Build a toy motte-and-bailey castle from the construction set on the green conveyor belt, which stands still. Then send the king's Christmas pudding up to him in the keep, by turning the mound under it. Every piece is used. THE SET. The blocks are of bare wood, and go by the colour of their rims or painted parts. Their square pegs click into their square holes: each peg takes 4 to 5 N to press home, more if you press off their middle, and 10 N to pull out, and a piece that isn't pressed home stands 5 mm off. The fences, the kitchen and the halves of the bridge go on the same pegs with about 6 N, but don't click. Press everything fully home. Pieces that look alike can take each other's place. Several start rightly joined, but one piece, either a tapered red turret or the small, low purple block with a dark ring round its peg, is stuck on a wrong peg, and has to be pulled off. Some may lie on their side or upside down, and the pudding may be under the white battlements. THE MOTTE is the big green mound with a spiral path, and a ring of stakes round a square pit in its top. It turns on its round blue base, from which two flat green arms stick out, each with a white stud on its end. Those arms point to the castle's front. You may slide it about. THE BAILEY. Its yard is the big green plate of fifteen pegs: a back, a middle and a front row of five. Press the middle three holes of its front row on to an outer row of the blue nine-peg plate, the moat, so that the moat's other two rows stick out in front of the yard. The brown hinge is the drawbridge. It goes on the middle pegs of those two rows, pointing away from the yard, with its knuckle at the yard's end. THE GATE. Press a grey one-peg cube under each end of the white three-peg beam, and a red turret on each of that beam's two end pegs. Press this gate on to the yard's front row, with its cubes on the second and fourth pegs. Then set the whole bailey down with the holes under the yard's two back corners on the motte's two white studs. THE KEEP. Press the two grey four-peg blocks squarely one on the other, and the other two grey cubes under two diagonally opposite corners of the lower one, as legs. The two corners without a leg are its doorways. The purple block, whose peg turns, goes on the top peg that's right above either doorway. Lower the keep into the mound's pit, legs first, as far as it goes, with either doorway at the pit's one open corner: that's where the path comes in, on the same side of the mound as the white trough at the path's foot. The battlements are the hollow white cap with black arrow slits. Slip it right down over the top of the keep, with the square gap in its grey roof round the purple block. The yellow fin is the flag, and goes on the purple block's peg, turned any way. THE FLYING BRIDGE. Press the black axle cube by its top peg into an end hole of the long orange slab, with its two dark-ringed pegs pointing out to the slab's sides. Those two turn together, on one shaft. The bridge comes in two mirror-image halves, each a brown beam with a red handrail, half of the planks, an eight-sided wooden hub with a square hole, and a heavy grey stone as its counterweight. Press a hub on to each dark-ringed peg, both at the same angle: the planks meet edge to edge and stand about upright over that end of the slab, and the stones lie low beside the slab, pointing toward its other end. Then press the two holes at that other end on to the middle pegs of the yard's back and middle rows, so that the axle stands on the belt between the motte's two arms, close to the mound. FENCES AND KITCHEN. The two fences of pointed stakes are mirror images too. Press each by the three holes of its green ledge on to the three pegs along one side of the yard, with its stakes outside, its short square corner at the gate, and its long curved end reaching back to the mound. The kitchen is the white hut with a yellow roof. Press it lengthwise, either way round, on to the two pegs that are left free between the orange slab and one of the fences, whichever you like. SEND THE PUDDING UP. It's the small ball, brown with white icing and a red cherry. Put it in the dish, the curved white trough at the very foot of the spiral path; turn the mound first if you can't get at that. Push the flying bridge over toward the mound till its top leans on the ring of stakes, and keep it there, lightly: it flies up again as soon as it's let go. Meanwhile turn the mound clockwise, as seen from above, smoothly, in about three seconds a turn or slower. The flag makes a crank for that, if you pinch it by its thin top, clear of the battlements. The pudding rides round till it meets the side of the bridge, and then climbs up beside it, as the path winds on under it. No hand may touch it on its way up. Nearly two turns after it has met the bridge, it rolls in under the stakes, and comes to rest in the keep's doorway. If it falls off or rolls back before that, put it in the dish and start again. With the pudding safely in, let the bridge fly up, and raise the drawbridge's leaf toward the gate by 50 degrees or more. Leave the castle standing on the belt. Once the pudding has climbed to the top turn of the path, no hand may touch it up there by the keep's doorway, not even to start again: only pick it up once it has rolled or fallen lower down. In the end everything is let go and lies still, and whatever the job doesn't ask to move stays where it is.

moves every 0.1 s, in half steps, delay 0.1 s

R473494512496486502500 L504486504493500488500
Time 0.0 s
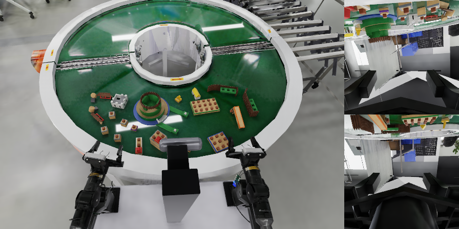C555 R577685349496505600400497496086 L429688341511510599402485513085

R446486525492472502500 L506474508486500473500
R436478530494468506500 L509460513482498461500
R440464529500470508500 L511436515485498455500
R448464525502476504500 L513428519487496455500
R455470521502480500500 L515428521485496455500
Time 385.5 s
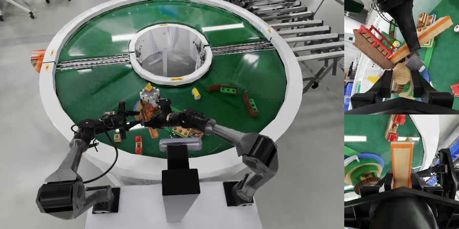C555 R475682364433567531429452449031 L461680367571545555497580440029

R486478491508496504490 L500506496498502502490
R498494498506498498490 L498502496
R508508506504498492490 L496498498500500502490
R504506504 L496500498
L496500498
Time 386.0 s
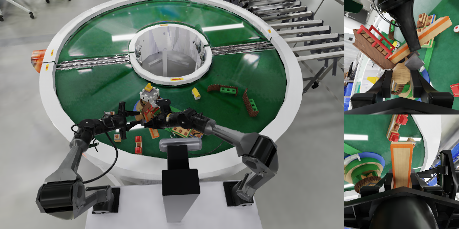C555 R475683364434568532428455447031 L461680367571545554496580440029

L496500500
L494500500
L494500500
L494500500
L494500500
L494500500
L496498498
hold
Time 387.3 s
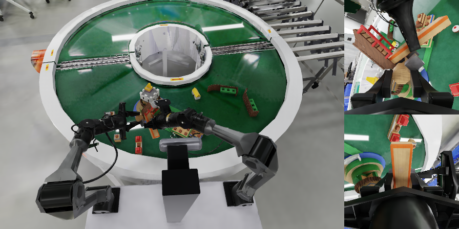C555 R475683364435569531428456447031 L461680366571545554496579439031

L498500500500500500518
L496498498
R498496498 L492494494
R498496498 L491492489
L491488489
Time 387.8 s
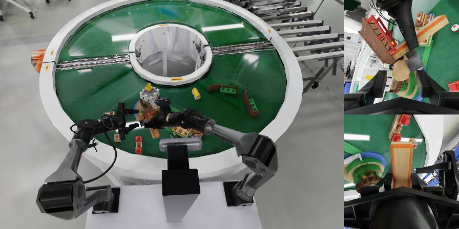C555 R475683365435569532428456447031 L459680366570546554496579438050

L491488489
L491486489
L493486490
L496488494
L500492498
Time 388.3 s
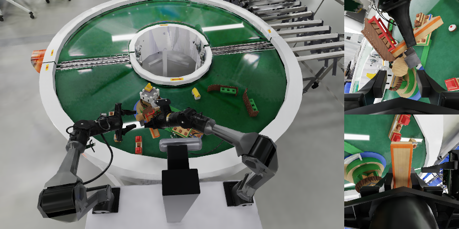C555 R475683365435569532428456447031 L457679364571546554496578438050

L502494500
L502494500
L502494500
L502494500
L502494500
L502494502
L502494502
L502496502
L502496500
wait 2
R511512521505492488490 L491500477496506504500
R522524543511486477490 L481502453491510512500
R534536564514480467490 L489524443485516521500
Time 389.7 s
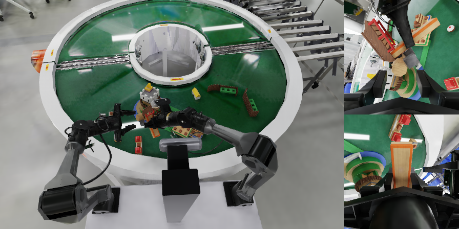C555 R476683366436570531428459444031 L456678362571547552494578438050

R544548571514478461490 L503546444478522527500
R552552569512476459490 L509560450476522531500
R556552565510476459490 L511564455478522533500
R542538544506482470490 L508546470485516523500
R546538541502482470490 L503544474489514523500
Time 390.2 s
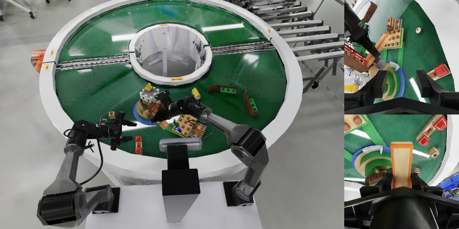C555 R484690381450581530431483430031 L456687349566567533469565431050

R552540543502480468490 L501548474488516527500
R546536535499482474490 L499542480491512524500
R556540535498482472490 L493544482490512527500
R562544538498480470490 L491546483492514530500
R556540529496482472490 L491542487494512528500
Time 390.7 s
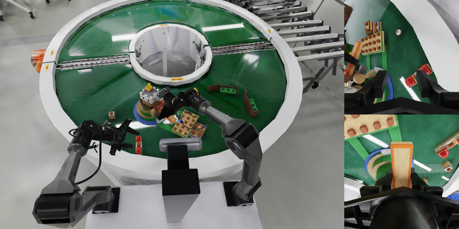C555 R491696390459588526439495421031 L456693343558579521451554432050

R562546530494480472490 L488542491496512528500
R567550528492478471490 L486544493496514530500
R565548524492478473490 L484542495498512530500
R557564515491482477490 L482540499502512532500
R548578507489486481490 L482538503504514532500
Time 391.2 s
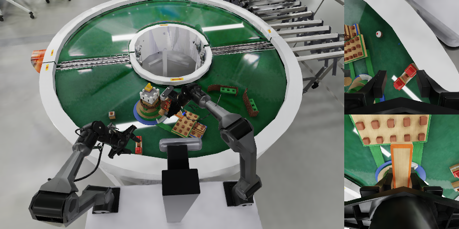C555 R501704399470593521450503414031 L455698339546588513436543436050

R540584500489490483490 L482536505504514532500
R530562494491494487490 L480534507508518535500
R523536489492496492490 L477534509512520539500
R517514487492498496490 L477530515518524541500
R517508487492500496490 L477526521520524543500
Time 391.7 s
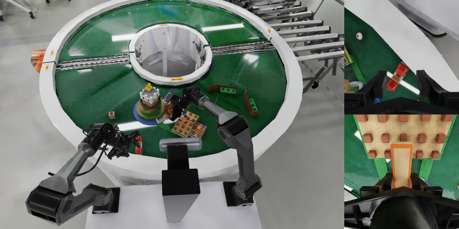C555 R504713400474595518454504411031 L453702337531595510422531446050

R517508485492500496490 L478522527524526541500
R515508485492500496490 L482516533528526540500
R515508485492500496490 L488510539532528538500
R515508485492500496490 L493504544534530536500
R515508485492500496490 L499500546536530532500
